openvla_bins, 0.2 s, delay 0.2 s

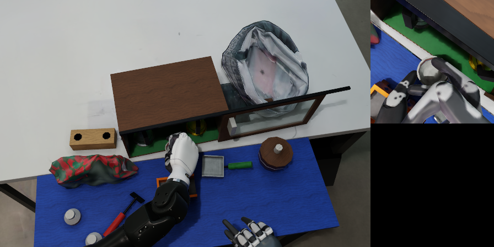R 93 236 777, -94 -17 29, -15 -55 -82, 59, tips -75 78 153, -81 151 162, -83 101 130, -110 121 131, -97 103 84. L -32 70 957, -19 11 98, 68 -70 21, 43, tips 66 91 156, 70 153 161, 74 111 130, 101 133 132, 88 112 84. Camera 957, 0 -46 -89

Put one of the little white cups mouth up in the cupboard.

128 128 128 128 128 128 194 128 128 128 128 128 128 128 128 128 128 128 128 128 128 128 125 119 139 133 111 133 78 128 128 128 128 128 128 128 128 128 128 128 128 128 128 128
